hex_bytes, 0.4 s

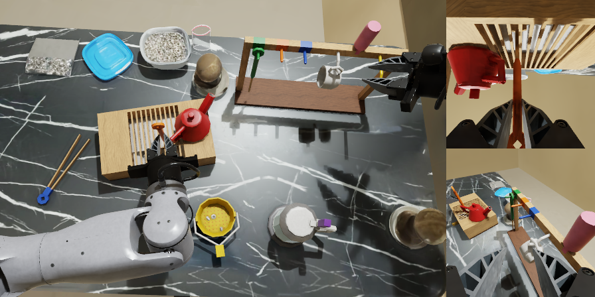R 314 562 336, -70 57 43, 52 0 85, 32. L -108 697 250, -14 43 89, -99 2 -17, 10. Camera 854, 4 95 30, 100 -4 0

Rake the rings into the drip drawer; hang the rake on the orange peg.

8008008008008008009C97508087FB9DE7FD8FBFFF
